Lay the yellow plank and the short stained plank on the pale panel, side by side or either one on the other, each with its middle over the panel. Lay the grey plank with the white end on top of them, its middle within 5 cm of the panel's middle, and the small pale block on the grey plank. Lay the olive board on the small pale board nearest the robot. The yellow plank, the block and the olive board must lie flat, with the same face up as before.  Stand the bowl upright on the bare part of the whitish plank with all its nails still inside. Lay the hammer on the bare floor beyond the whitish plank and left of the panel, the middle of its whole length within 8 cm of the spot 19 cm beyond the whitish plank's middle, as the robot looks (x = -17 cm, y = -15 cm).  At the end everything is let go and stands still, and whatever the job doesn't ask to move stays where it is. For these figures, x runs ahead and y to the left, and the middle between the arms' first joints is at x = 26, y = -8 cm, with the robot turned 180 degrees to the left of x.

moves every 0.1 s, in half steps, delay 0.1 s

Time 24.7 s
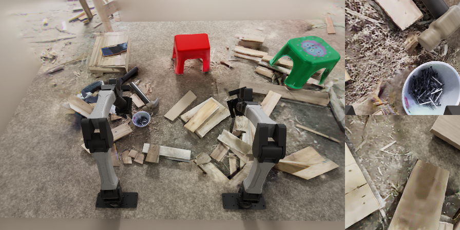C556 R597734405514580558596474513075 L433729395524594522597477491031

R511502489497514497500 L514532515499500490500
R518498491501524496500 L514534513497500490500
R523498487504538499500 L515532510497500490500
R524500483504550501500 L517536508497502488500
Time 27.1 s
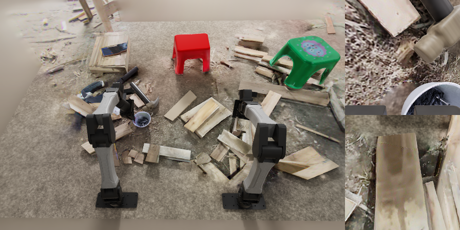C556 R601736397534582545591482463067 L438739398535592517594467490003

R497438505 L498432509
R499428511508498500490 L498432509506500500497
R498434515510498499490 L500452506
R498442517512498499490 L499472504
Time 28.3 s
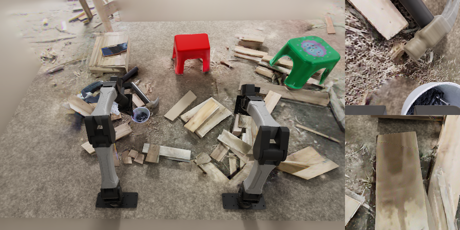C556 R601726398535582546591482463067 L438729399535592518594467490003

R498506499 L500494500
R500506500 L500494500
R500506500 L500496500
R498506499 L500496500
R498506499 L500496500
R498506499 L500496500
R500506500 L500496500
R500506500 L500496500
R498506501
R498506499
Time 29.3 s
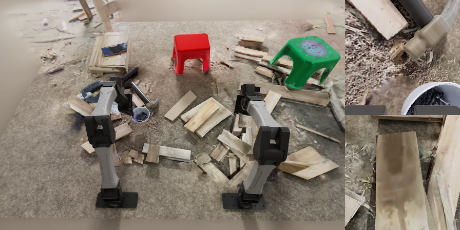C556 R601726398534582546591482464067 L438729399535592518594467490003

R498506501
R500506500
R500506500
R499506498
R499506498
R480506501 L511494487
R462508504501502502490 L522492475
R436510507504504505490 L539490454
R416512511504506507490 L555492437
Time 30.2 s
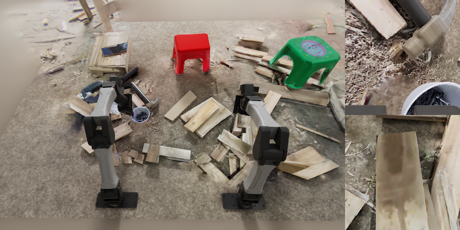C556 R598726398533582547592483465067 L438727397534592520594467490003

R434512508504508505490 L555498443
R438510509505512505490 L556502441494500500497
R439506511507514502490 L554506440494498500497
R437504513507514502490 L552508434492496502497
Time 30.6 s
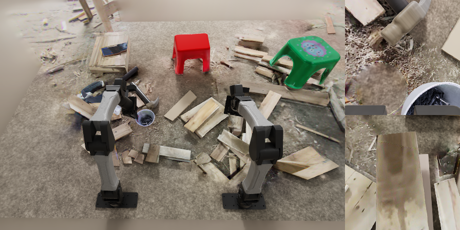C556 R585728399529583548593487466067 L447724389535591521594467488003

R431504515507512504490 L558508432494496502497
R431502515509514504490 L560508432494496502497
R435502514509514504490 L556510431492496502497
R428504516509514504490 L558514430492496502497
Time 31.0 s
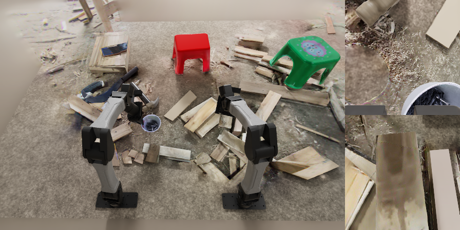C556 R573729400528583549593490464067 L456723379535591521593467488003

R423504515510514506490 L557518428492496502497
R433504514509514504490 L549520437492496502497
R435506514507512504490 L549522437492494502497
R436506516509514504490 L551524436493494504497
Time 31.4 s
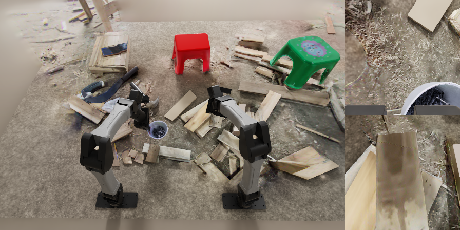C556 R560730402526582551592494462067 L465722370536591521593466487003

R444506515509512504490 L545524438493494504497
R451508511507512504490 L549526435493496504497
R461506511507512502490 L549528435493494504497
R472506510506512500490 L544528440493494504497
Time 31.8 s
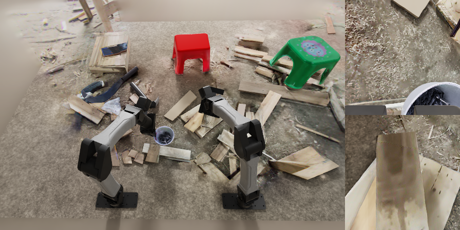C556 R551731403525582552592497461067 L474723361535591521593467487003

R474506509506510500490 L537528446493494504497
R475506507506508500490 L531530454495492504497
R483504507504508501490 L519528464495494504497
R484508509504508499490 L514528467493494506497
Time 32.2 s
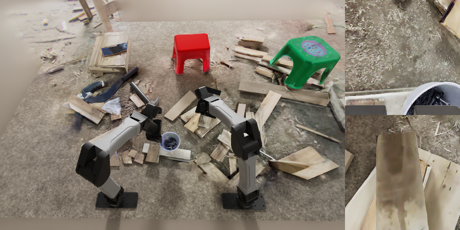C556 R546733403524582552591499459067 L481725353536591521593466487003

R482510509506508498490 L513530472493496506497
R485508506506506498490 L510528476495496505497
R487512506504506499490 L506532478495498505497
R491514506504506499490 L503534481495498505497
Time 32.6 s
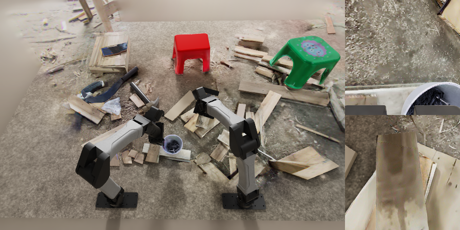C556 R544734404524582552591499459067 L484726350535591521594467489003

R492518508506506498490 L503536481495498505497
R494518508506506498490 L502536483495500505497
R497518503504506499490 L498538484495500505497
R499526498501506498490 L496538486495500505497
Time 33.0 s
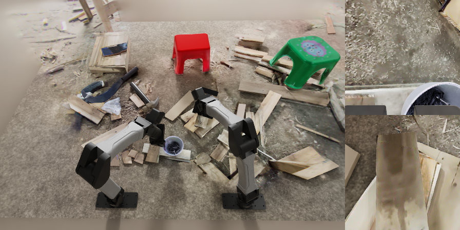C556 R543735405524581554591501458067 L485729350535591521594467489003

R501530498501506496490 L496540485495500505497
R502530493499506496490 L496534486495500505497
R504528491499506496490 L496530485493500506497
R504526491499506496490 L496526486493500506497
